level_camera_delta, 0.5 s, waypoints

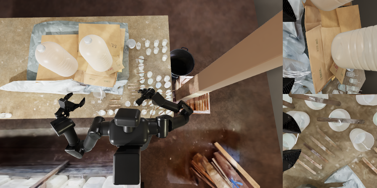R -6 1334 231, -31 94 18, -67 -34 66, 32. L -529 1147 184, 28 58 77, 93 2 -36, 105. Camera 1465, 0 99 17, 100 0 0

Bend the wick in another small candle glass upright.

R518519491499500500499
